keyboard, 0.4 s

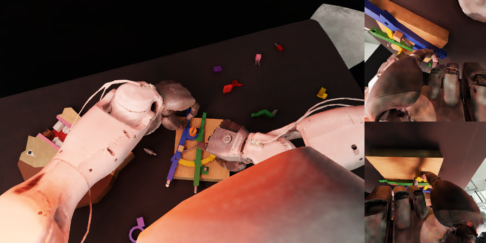R 85 739 197, -6 99 10, 64 11 -76, 11, tips -47 -84 193, -46 -103 194, -28 -77 96, -8 -81 89, 9 -88 81. L 18 740 293, 23 97 -11, 45 -1 89, 0, tips -45 90 186, -45 96 188, -29 79 95, -10 81 92, 9 87 82. Camera 801, 0 93 37, 100 0 0

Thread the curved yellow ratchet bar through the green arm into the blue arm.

R> a1 r1 z16 thumb -4 7 3 index -2 -4 2 L> d1 r2 w1
